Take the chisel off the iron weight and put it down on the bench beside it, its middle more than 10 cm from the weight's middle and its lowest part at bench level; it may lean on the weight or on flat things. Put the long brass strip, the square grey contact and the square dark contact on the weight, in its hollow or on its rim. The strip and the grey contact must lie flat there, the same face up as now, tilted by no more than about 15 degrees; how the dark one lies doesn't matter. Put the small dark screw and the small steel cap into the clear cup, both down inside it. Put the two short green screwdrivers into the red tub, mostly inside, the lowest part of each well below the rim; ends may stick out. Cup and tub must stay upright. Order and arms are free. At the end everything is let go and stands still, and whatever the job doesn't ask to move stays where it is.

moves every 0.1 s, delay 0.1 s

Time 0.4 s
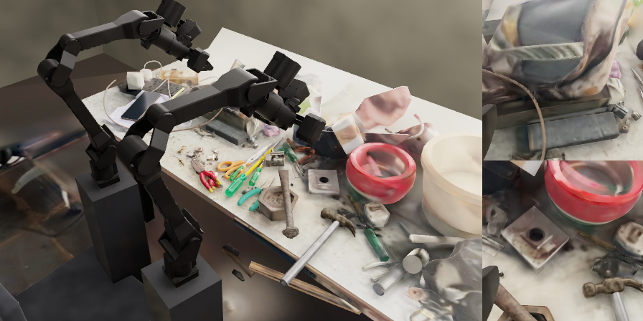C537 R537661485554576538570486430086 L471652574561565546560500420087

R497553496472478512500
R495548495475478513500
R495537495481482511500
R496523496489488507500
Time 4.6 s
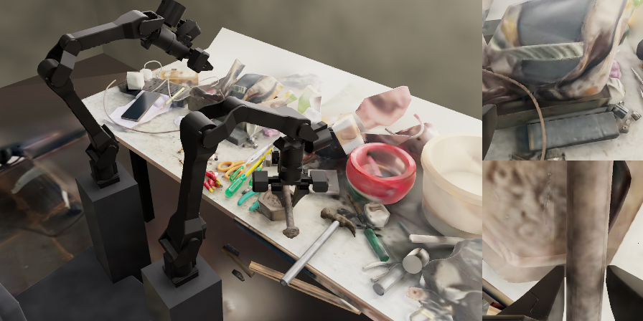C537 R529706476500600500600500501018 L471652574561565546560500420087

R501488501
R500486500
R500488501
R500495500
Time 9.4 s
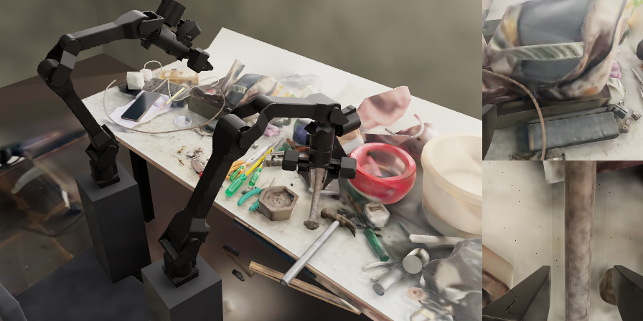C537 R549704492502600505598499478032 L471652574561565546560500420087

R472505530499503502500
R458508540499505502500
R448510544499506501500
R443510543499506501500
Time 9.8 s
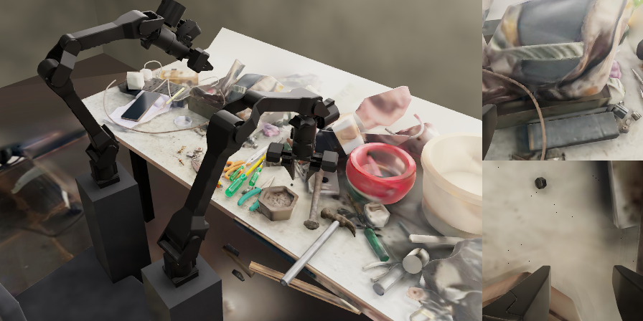C537 R536707504500600504596501474032 L471652574561565546560500420087

R442509538498506501500
R446508530498505501500
R456506521499505500500
R473504511499503500500
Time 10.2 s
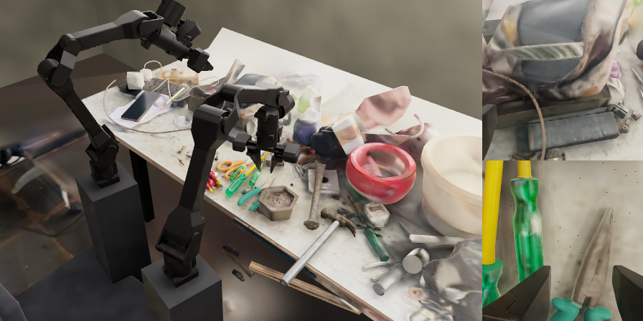C537 R511711519499600501594501466032 L471652574561565546560500420087

R490501504
hold
hold
hold
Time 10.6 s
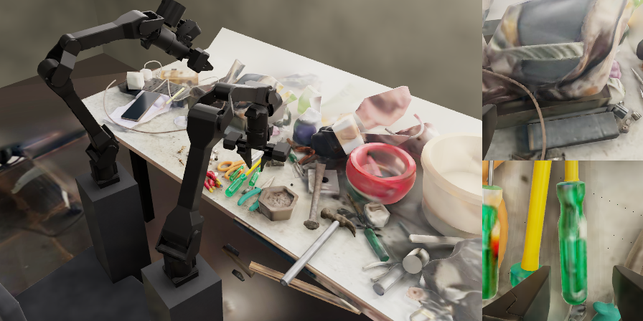C537 R509711520500600500594501465032 L471652574561565546560500420087

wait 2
R500504500500498500500
R499509499500497500500
R499513498500497500500
R498513499500497500500
R499513499
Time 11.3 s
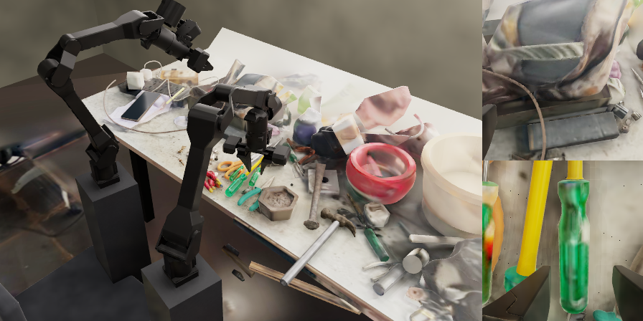C537 R509715520500600501595500468032 L471652574561565546560500420087

R500512499
R500509499
R500507499
R500504500500501500468
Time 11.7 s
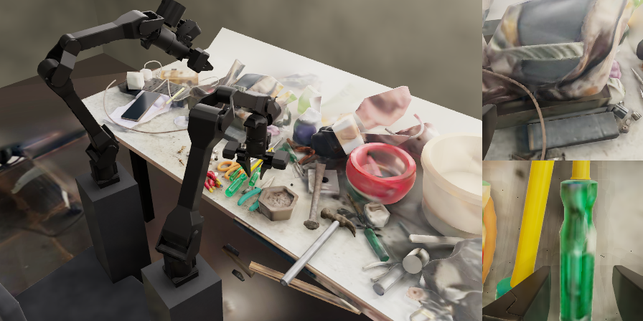C537 R509718519500600501595500470032 L471652574561565546560500420087

R500502500499500500468
R500501499499500500483
R500500499500500500487
R500501499500501500487
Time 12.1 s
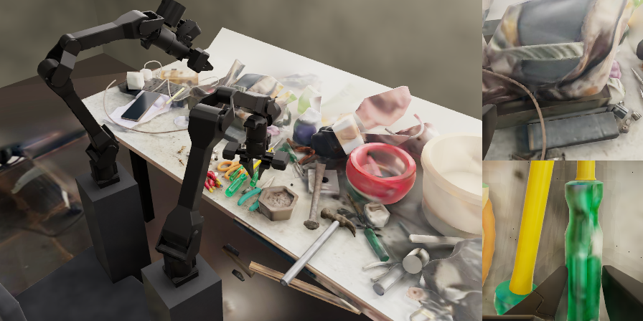C537 R508719520500600500595500469015 L471652574561565546560500420087

R500501499500500500487
R500495500
R500489499
R501485500
R500484501
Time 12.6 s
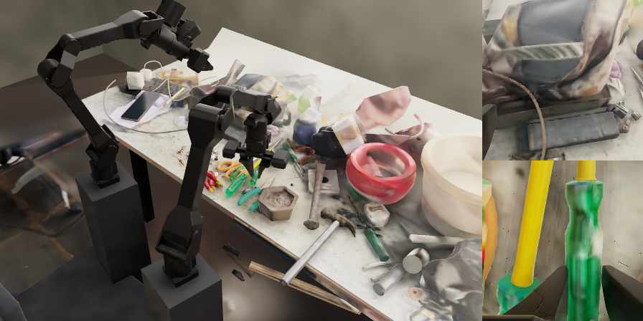C537 R508716519500600500595500469015 L471652574561565546560500420087

R500484501
R500484500
R500485500
R500485501
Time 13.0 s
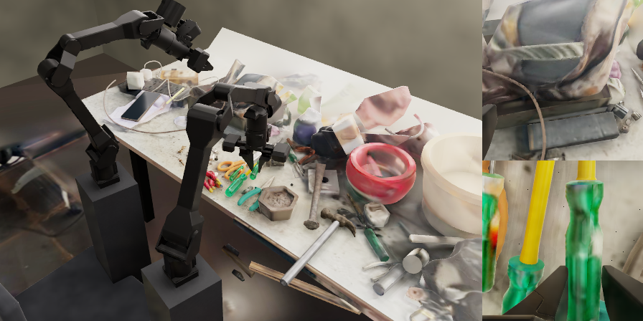C537 R508710519500600500595500469015 L471652574561565546560500420087

R500485500
R500484500
R500484501
R500484501
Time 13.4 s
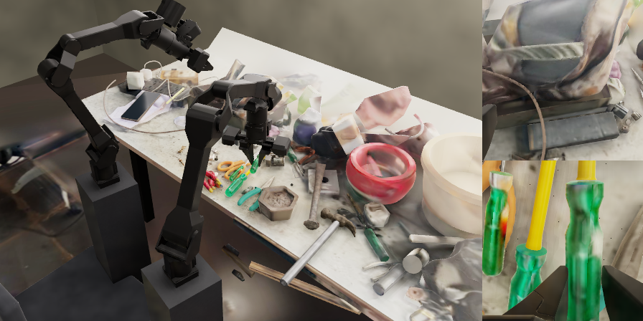C537 R508705519500600500595500469015 L471652574561565546560500420087

R500490500
R500496500
hold
hold
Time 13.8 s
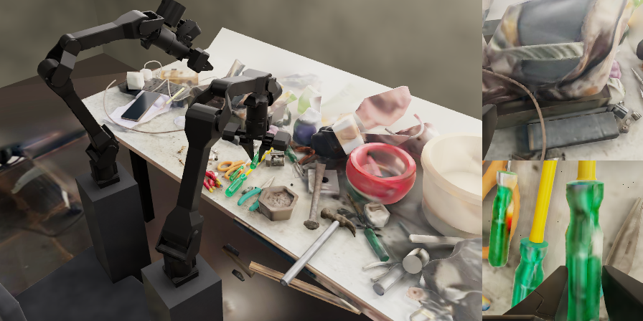C537 R508702519500600500595500469015 L471652574561565546560500420087

R509497503503502499490
R533489508510507496490
R564477512519514492490
R591464509525518487490
R607451497528520482490
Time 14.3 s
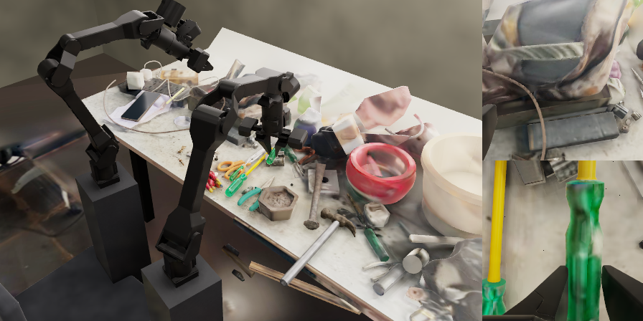C537 R531695523511597520589499454015 L471652574561565546560500420087

R612442482527520479490
R602440470523519479490
R580447467517515482490
R548465477510509488490
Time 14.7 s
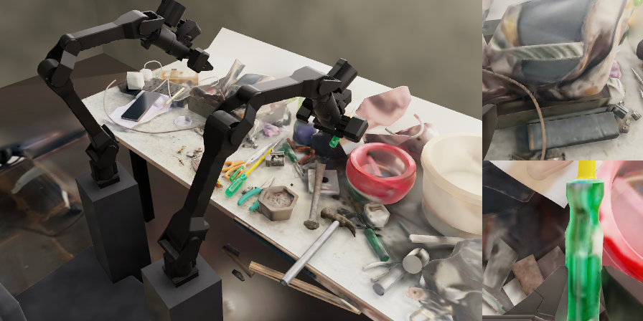C537 R572674513544579542573495432015 L471652574561565546560500420087

R519484490504503494490
R503496499
hold
hold
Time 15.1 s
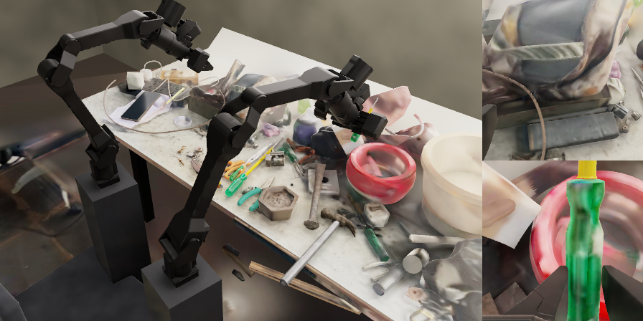C537 R576670511549576543571494430015 L471652574561565546560500420087

hold
R502504501501501501490
R505509502
R507512503500501502490
R508512502
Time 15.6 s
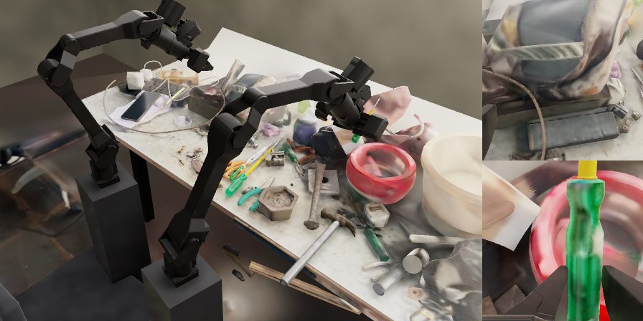C537 R578672512549576543570495429015 L471652574561565546560500420087

R508512502500501502490
R507512503
R507511502500501501490
R507511503
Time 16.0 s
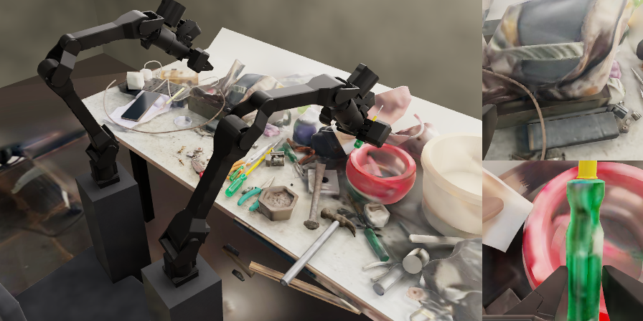C537 R581678513547577543570497428015 L471652574561565546560500420087

R507512502500501502490
R508512502
R508512502500501502490
R507513502
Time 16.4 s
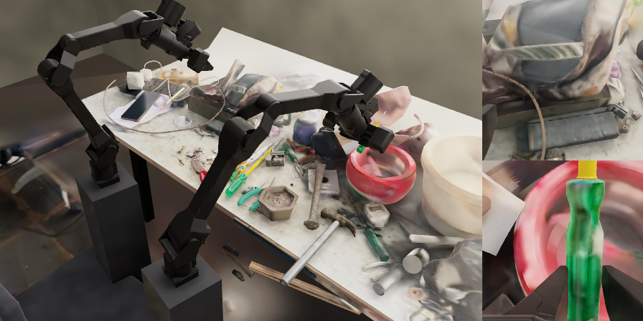C537 R583682513546578542569498428015 L471652574561565546560500420087

R506511503500501502490
R507512502
R507512502500501502490
R507512501
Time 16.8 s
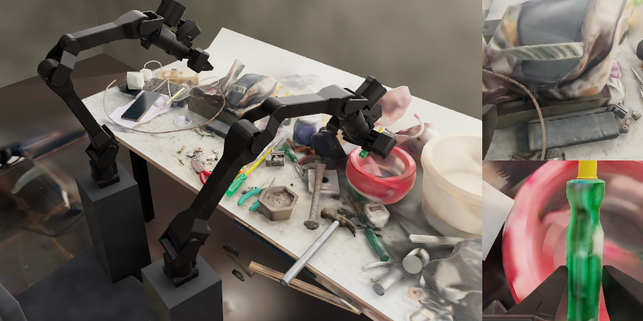C537 R586688514545579541568500427015 L471652574561565546560500420087

R507512501500501501490
R507512502500501502490
R507512503
R507511502500501502490
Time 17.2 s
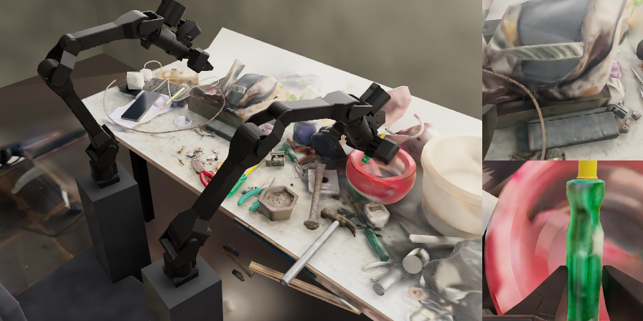C537 R588692515544580540567501426015 L471652574561565546560500420087

R507511502
R507511502500502501490
R506510502
R506510501500501501490
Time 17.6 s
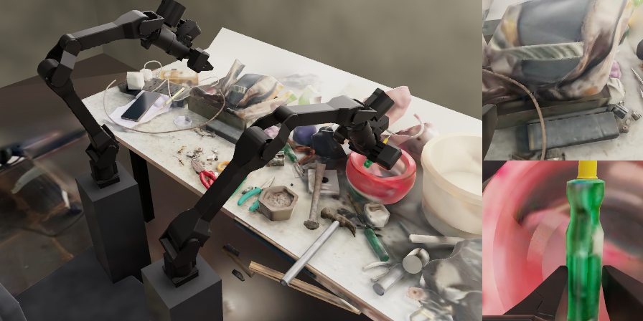C537 R591696515543581540566502425015 L471652574561565546560500420087

R506509501
R506509501500501501490
R505510502500501502490
R505509501
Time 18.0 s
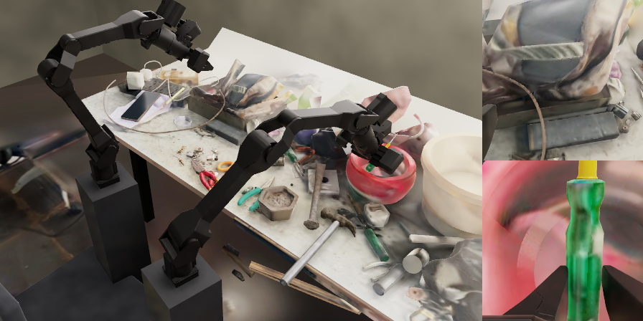C537 R593701516542582539565503424015 L471652574561565546560500420087

R505509501
R506509502500501501490
R504506501500501501514
R501502500500500501514
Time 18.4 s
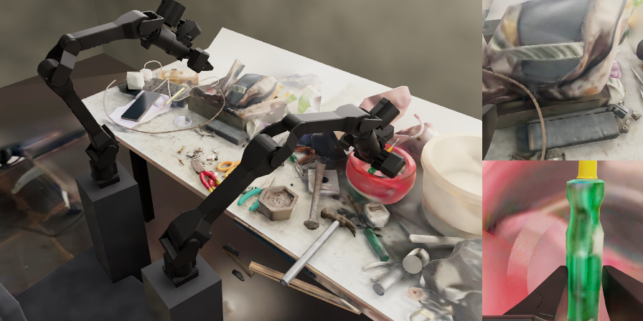C537 R595704516541583538564504423015 L471652574561565546560500420087

R500501501500500500513
hold
hold
hold
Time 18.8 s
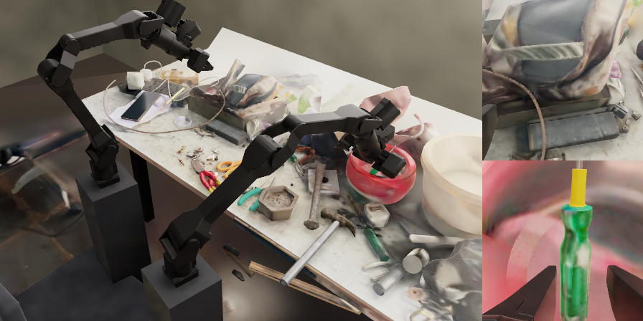C537 R595704517541583539564504423026 L471652574561565546560500420087

hold
R497496497
R495491495
R494489495
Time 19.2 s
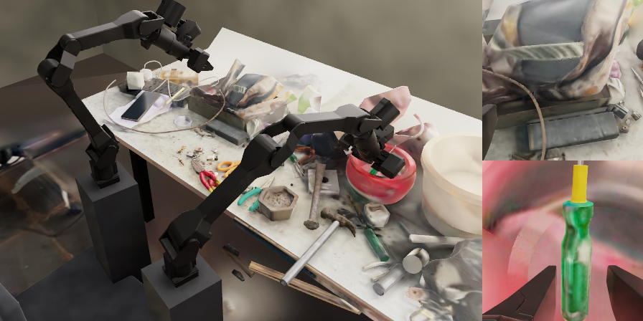C537 R594703516541583538564504423026 L471652574561565546560500420087

R495488495
R494490496
R494489496
R494490495
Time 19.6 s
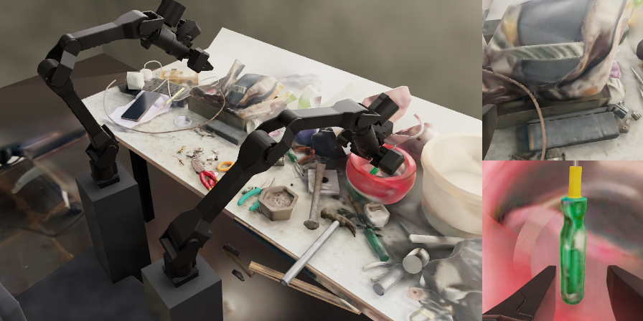C537 R592698514541583538564504423026 L471652574561565546560500420087

R495490494
R494490494
R494488495
R495489495
